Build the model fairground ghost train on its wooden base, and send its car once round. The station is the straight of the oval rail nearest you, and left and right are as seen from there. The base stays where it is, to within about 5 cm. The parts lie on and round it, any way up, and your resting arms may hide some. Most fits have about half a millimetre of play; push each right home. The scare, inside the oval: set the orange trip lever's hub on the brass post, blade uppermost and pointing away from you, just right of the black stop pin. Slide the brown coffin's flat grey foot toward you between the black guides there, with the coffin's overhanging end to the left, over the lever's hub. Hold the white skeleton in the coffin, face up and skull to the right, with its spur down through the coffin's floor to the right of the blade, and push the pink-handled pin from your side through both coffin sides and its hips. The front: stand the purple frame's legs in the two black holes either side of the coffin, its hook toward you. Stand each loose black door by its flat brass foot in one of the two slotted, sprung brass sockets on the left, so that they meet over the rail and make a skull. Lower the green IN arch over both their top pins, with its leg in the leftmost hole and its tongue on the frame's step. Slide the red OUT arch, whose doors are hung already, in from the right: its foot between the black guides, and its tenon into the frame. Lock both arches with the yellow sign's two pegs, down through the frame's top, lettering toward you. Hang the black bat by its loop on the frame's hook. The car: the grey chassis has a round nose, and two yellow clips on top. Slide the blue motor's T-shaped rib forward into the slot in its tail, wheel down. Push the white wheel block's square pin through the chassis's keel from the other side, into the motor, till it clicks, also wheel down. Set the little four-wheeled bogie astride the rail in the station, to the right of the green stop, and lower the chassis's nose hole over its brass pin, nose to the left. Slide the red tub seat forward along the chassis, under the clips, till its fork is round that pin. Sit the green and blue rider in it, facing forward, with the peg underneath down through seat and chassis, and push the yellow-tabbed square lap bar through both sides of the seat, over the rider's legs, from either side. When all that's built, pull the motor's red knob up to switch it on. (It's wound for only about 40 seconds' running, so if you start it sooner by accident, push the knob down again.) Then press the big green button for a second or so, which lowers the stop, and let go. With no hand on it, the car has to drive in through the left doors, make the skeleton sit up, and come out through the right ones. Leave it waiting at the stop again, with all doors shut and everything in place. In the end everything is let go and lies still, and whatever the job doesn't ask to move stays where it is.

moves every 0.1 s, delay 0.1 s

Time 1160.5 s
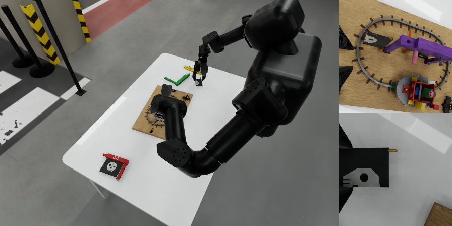C550 R554758544497600497400497498049e627644531 L495726439498587550599508490020e520655331

R485484468496505506490 L507486505503494490500
R484483467496505506490 L507487505503494489500
R484483467496505507490 L507487505503495489500
R483483467495506507490 L506488504503494490500
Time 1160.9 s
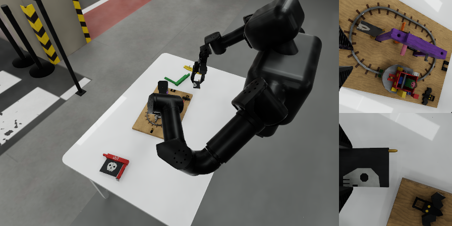C550 R549752531488599492401489506049e631643532 L499721441507584554600493498020e520656332

R484484468495506507490e511504499 L507490504503494489500
R484484468496506507490e510505498 L506491504503494489500
R485484467495507508490 L506491504503494489500
R485483467495507508490 L507492504503494489500
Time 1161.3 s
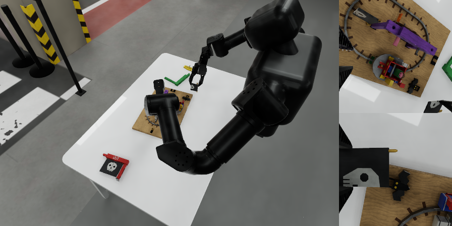C550 R545747520480597487403482516050e635644531 L502717442515580558598479504020e521657333

R486483469495506507490 L506493504502494489500
R485483468495506507490 L506494504502495489500
R484483468495507508490 L506494504503494489500
R485483468495507508490 L507495503503494489500
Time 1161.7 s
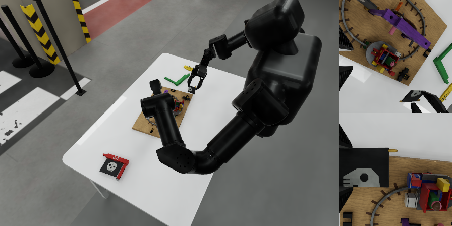C550 R540742507469594483407474527050e637645531 L505714444523575562592463510020e522660334

R486483467495506507490 L507496503503494488500
R485482466495506507490 L507496504503494488500
R484482466495506508490 L507497504502494489500
R485483467495507508490e499516493 L508497504502494489500
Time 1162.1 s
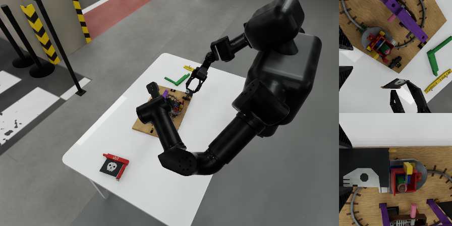C550 R535736495458589480413468538050e637648530 L509712446530568567584448516020e524663334

R485483467495507507490e498519491 L508497504503494488500
R486483466495506507490 L508498503503495489500e503501497
R485482467495506507490 L508499505502494489500e503501496
R486482467495506506490 L509502504502494489500
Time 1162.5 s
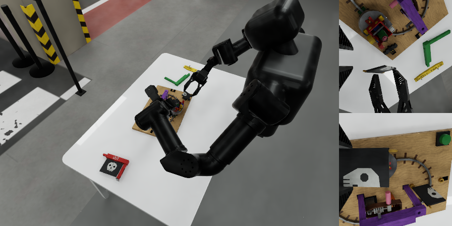C550 R530730482448583479421463549050e635654527 L513710448535559573573434519020e526665334

R486482468496505506490 L511503505502495489500
R491488480497503504490 L506502503501497493500
R492490484498502503490 L503503506501498497500
R491490486498503503490 L503505508
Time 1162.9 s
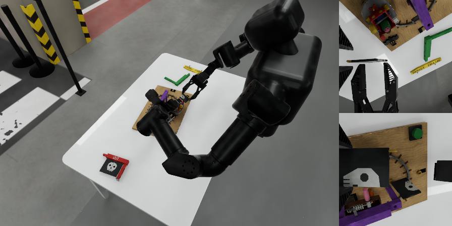C550 R525726472442579479427461556050e632661523 L516712450537553576563425521020e528667335

R491489481498502504490 L505506508
R493491487499502503490 L504506506
R495493491499502502490 L503504504
R495493493 L501503502
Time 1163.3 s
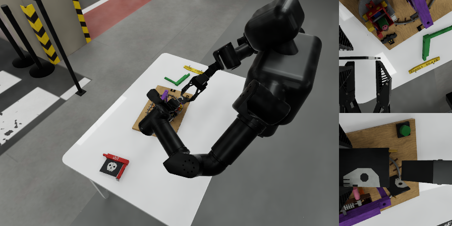C550 R523723466439576479430460559050e629665520 L518713453538553576563425521020e529669336

R496494493499501502490
R495493493
R496494494499501502490
R495494494
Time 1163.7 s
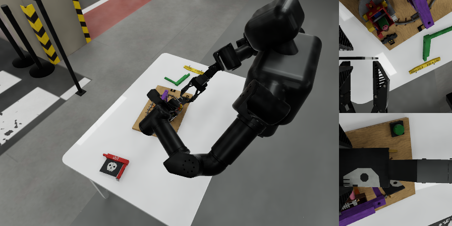C550 R522722463437575478431460560050e628666518 L518714453537553576563425521020e529669336

R496494494499501501490
R497495496
R498496499
R498497501
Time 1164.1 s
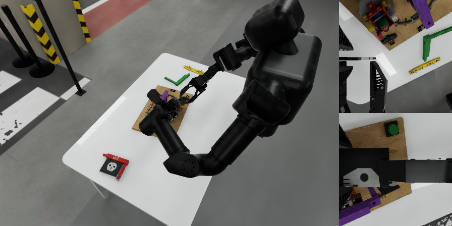C550 R522721461437575478432460561050e627668517 L518714453537553576563425521020e529669336

R498497501
R498497501
R498497501
R499498501
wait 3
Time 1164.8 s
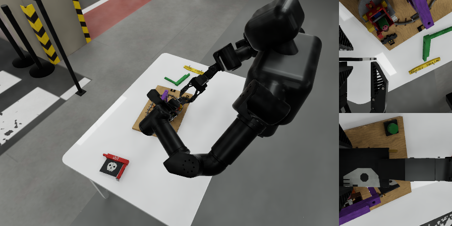C550 R521720461437574478432460561050e627668517 L518714453537553576563425521020e529670337

hold
L503502503
L505505507
L507507508
L507508508499500500500
L505507507
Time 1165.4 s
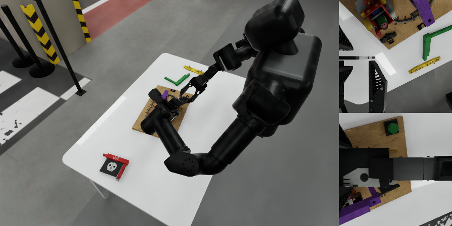C550 R521720461437574478432460561050e627668517 L520716456537553576563425521020e530671339

L504505507
L502505506
L503504506
L502503504
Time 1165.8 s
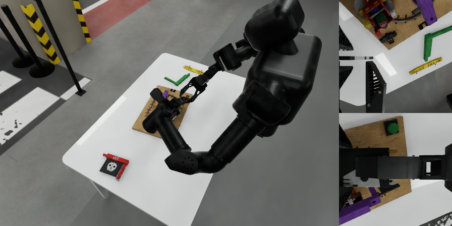C550 R521720461437574478432460561050e627668517 L521717459537553576563425522020e530672341

L502503504
L502504505
L502504504
L501502502
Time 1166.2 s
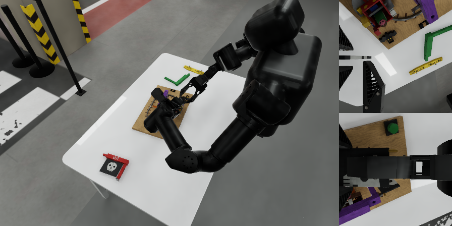C550 R521720461437574478432460561050e627668517 L522719461537553576563425522020e530673342

hold
L500500500500500500480
L500500500500500500480
L500500500500500500486
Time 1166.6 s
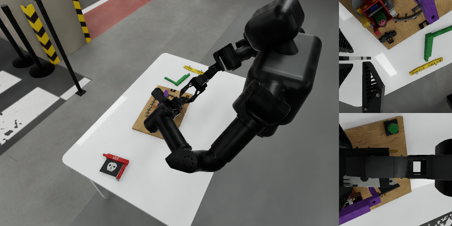C550 R521720461437574478432460561050e627668517 L522719461537553576563425522004e530673342

hold
hold
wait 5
R500500500500500500514
R500500500500500500513
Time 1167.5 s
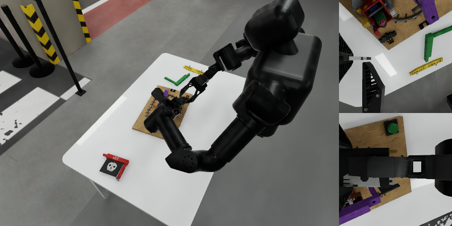C550 R521720461437574478432460561050e627668517 L522719461537553576563425522004e530673342

R500500500500500500512
R500500500500500500506
hold
hold
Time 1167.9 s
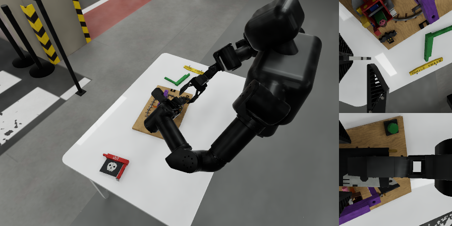C550 R521720461437574478432460561062e627668517 L522719461537553576563425522004e530673343

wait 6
L495494498499502502497
L491488496498504504497
L482484493497507508497
L477485490497510511497
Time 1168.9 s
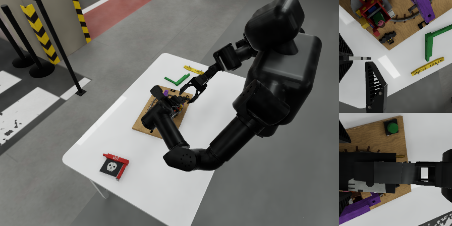C550 R521720461436574478432460561062e627668517 L520716460539556573566428520004e527671344

L472487490496512513497
R503503498 L470490491496512514497
R506498500 L472493492495512514497
R508490503 L478500490494512513497e478469508
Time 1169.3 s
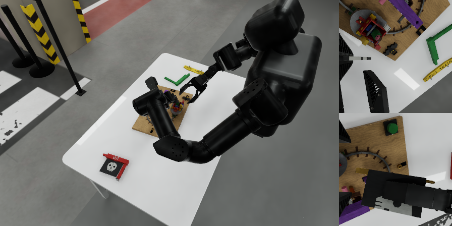C550 R521720461437574478432460561063e628667517 L510712456539567563581442511004e518661347

R512484505 L478503490494512513497e481470508
R514481506 L477507489493512513497
R500500502500499502500 L480510490492512512497
R484519498500498504500 L480512491492512512497
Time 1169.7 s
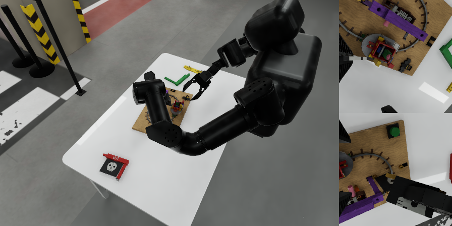C550 R525715463436574478432460561063e631665519 L501714452536579550591458501004e511651350

R489521499 L489508495495508508497
R488521498500498502500 L491508496496506506497
R480523496499497504500 L489511495496507507497
R479532497499498503500 L487513494495508508497
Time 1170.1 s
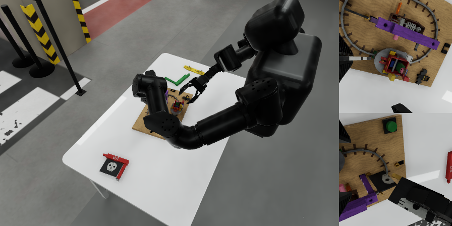C550 R519723461434571475432457559063e631667518 L496717449532586539595469492004e508646354

R487520499 L493508496496504505497
R488520498500499502500 L493509497496504505497
R480523496500497504500 L489513495495506507497
R479531496500497503500 L488517494494507508497
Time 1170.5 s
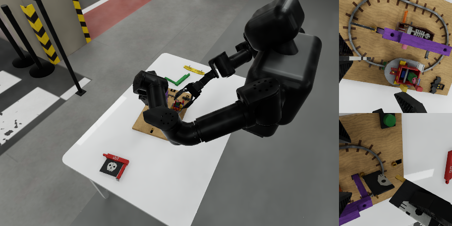C550 R512733459431567472432454557063e628670515 L491722447526592530596478485004e507644357

R487519499 L493511496496504505497
R486518499500499502500 L491514496495505506497
R479522497500498503500 L485521494492508509497
R485521498 L490518495494507507497
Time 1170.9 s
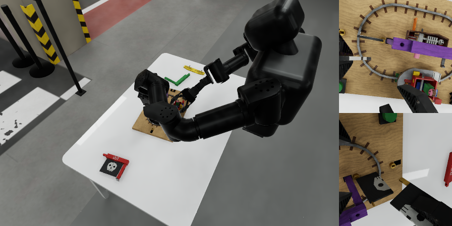C550 R505742458430565470432452555063e624673511 L486729445518596521597487478004e507643361

R488517500501500502500 L489521494493506508497
R487514498 L484525493492507510497
R491511498 L491520495493506507497
R495504500 L492517494495504506497
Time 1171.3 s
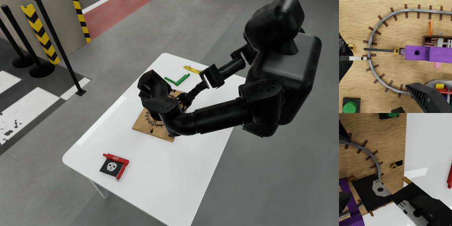C550 R501749457429564470432451555063e621675508 L482737443509599510595495470004e507643367

R497499501 L491516496495503506497
R498498500 L494517497495503505497
R498498500 L495514498496503504497
R498498500 L496509498498502502497
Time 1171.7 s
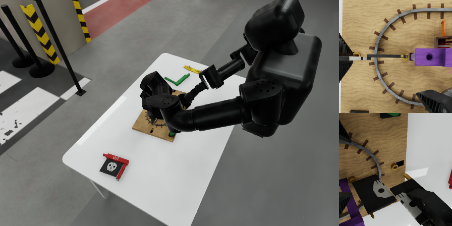C550 R501749458429564470432451555063e620675508 L479742442503600504594499467004e508644371

R498498500 L498508499
L500508500
L501509501499500501497
L500509502
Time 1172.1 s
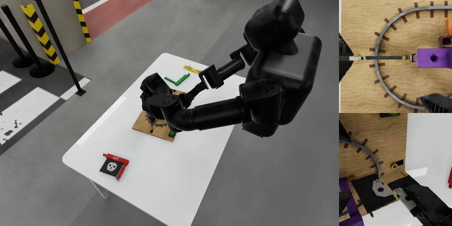C550 R501748458429564470433451555063e620675508 L479745442501600503594500465004e508645373

L500509502
L500508501499501501497
L500504500
hold
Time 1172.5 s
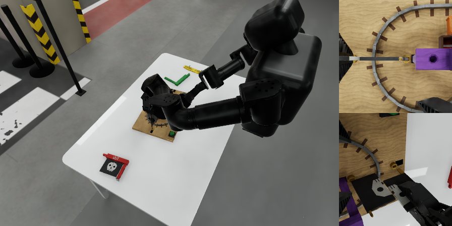C550 R501748457429564470433451555063e620675508 L479748442501600502594500465004e509647375

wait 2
L500503500
L500504501500499500497
L501505502
L501504503
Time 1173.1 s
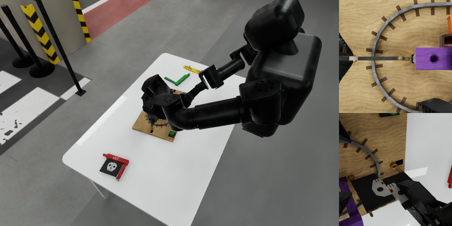C550 R501748457429564470433451555063e620675508 L479749442500600502594500465004e509647375

L501502502
hold
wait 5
L501503501
L501505501499499500497
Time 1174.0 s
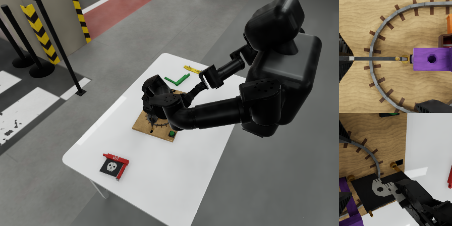C550 R501748457429564470433451555063e620675508 L479750443500600502594500465004e510648376

L501506501
L501506500
L501504500
hold
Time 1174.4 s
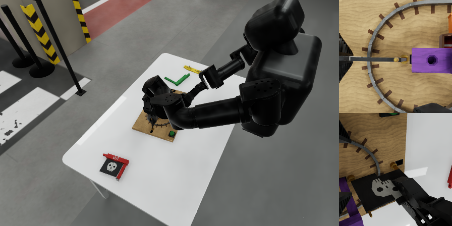C550 R501748457429564470433451555063e620675508 L479752443500600501594500466004e511649378

hold
hold
L500503500
L500505500
L500506500
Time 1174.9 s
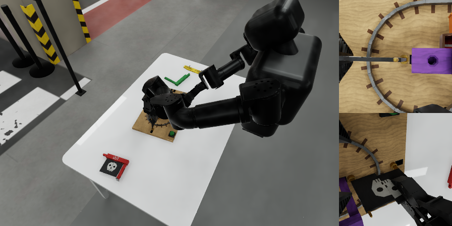C550 R501748457429564470433451555063e620675508 L479753443500600501594500467004e511649378

L500507500
L500505499
hold
hold
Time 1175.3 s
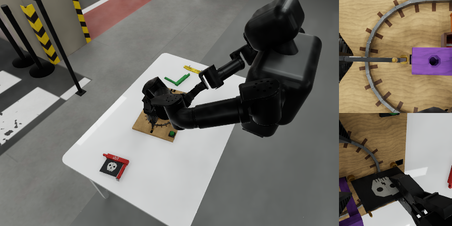C550 R501748457429564470433451555063e620675508 L479754443500600501594500467004e511650378

hold
L500501500500500500514
L500501500500500500509
L500501499500500500507
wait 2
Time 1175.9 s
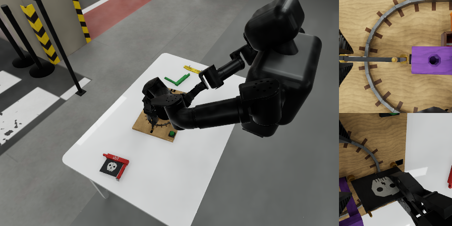C550 R501748457429564470433451555063e620675508 L479755443500600501594500466012e511650378

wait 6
R505495501501498501470 L500494500
R510489503502497502470 L500488500
R517482509505495503476 L500481500
R522478512508493504490 L500477500
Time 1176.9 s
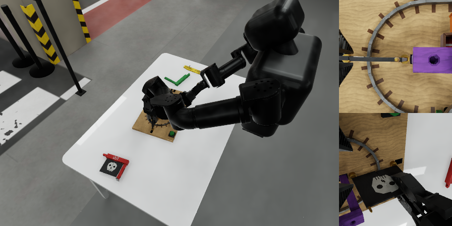C550 R503745459428563470432448552039e623673511 L479752443500600501594500466012e510649377

R526475519511491505500 L510475492
R529473522513489506500 L519474484
R525477522513489505500 L525478480
R521482519512490503500 L533482479
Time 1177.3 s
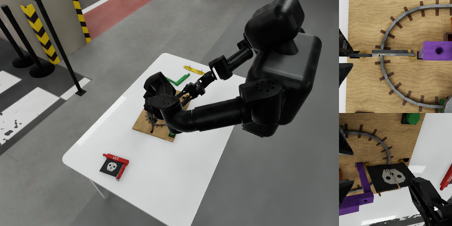C550 R513734469427562471432434530033e633663521 L482741437497600501594503467014e507644368

R516486516510492502500 L532487481500501496500
R514489518510492501500 L527488478500501497500
R514491520511491501500 L524489471
R512492520510492501500 L521492472
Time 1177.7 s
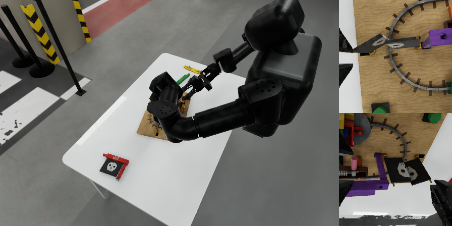C550 R518729475428564471431429514033e638655526 L491737429499600501594501466014e507642358

R513493523511491500500 L500498485
R513493527514490499500 L487506492
R511496534517490498500e511484505 L481509496
R509499534517490498500e508488504 L483509499
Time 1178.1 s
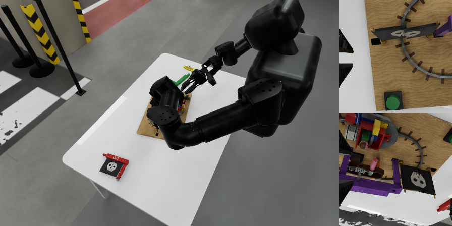C550 R523726487433570474431429486033e642646530 L490737422501600501594500466013e507641352

R507502536516490497500 L491504502
R505505538516491496500 L497501501
R502507540517492496500
R502510538517492495500
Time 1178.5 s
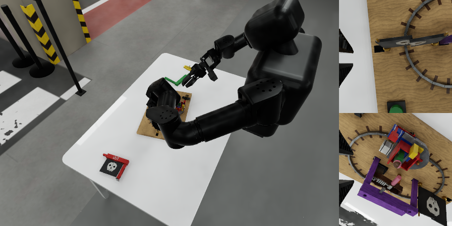C550 R525727499438577481432436464033e642643531 L487738423500600501594500466013e507641353

R501506524510495497500
R498508522509496497500
R498513528512494495500
R498510525510496496500
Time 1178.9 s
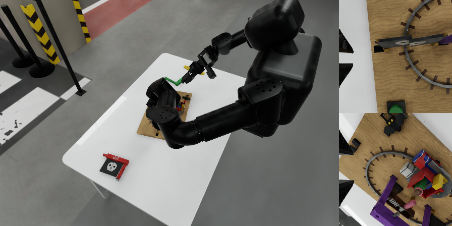C550 R525730510444582490433448447033e639642532 L487738423500600501594500466013e507641353

R497510525510497496500
R497515528512496494500
R496513526511497495500
R495514526510497495500
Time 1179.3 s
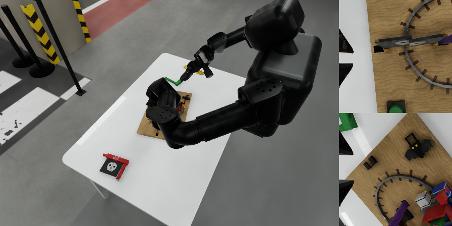C550 R522735523450586502434463435033e633644531 L487738423500600501594500466013e507641353

R494518528511496493500
R494517528511497494500e481510495
R493516527511498495500e481511494
R493520527511498494500
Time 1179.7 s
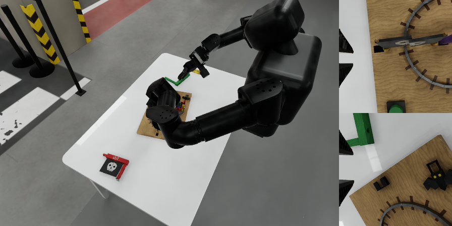C550 R520742533456589514435479427033e625646530 L487738423500600501594500466013e507641353

R493520527511498493500
R493518524509498495500
R494515519506499496500
R496513515505500496500
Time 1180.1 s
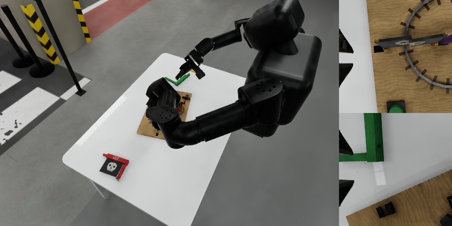C550 R516748542461589523436492423033e617649527 L487738423500600501594500466013e507641353

R496510513504500497500
R498507508503500498500
R499507506
R498507503
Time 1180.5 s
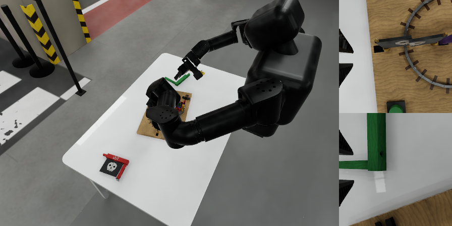C550 R515752546464589528436499423033e611651525 L487738423500600501594500466013e507641353

R498507504
R498507504
R499507504
R499507503501499499500
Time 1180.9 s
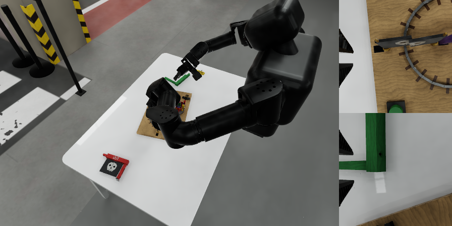C550 R514754547464589528436499423033e609652524 L487738423500600501594500466013e507641353

R499505502
R500503501
hold
hold
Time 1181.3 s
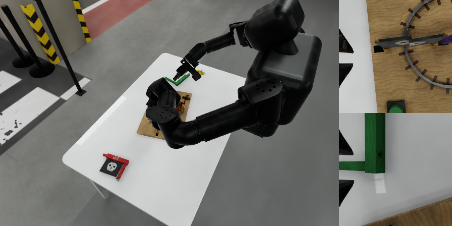C550 R513756548465589528437500423033e608652523 L487738423500600501594500466013e507641353

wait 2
R499505501
R496510503
R496513504
R497513505
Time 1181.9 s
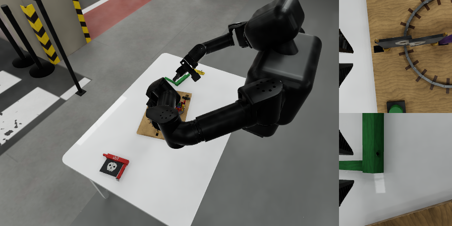C550 R512759548464589528437499422033e606653521 L487738423500600501594500466013e507641353

R499508504
R499507503
R498508503
R498508503
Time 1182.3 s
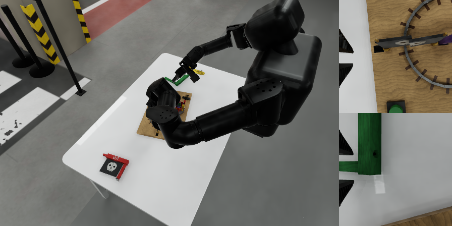C550 R511761550465589528437500422033e603654519 L487738423500600501594500466013e507641353

R498508503
R499506503
R499506502
R499506503
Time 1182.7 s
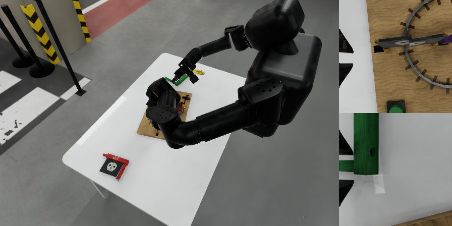C550 R510764551465589528437500422033e600656517 L487738423500600501594500466013e507641353

R499506502
R500503502
hold
R500501500500501500468
